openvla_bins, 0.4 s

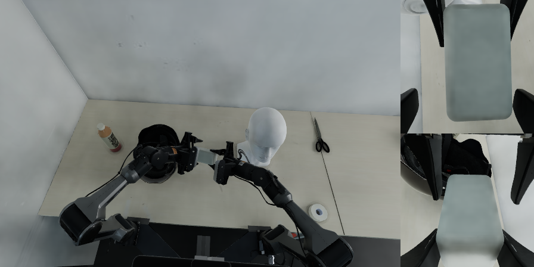R 49 96 816, -69 -21 70, 14 -98 -15, 50. L -13 74 831, 64 0 77, -20 97 17, 88. Camera 1012, 2 -52 -86

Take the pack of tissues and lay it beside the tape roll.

162 136 111 132 129 154 19 111 122 125 129 127 122 231
